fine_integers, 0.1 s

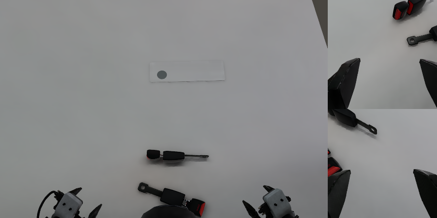R 170 -240 162, 66 43 -62, 53 -85 -2, 70. L 159 234 156, 65 -48 -59, -59 -81 1, 71. Camera 75 20 1020, 39 0 -92, 1 -100 0
17049,-23996,16228,-25166,-7173,-12107,7046,15904,23426,15558,24473,-7981,12335,7103

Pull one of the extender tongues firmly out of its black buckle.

16943,-22877,15652,-24957,-7869,-11831,7010,16026,22011,14967,24068,-9208,11850,7034
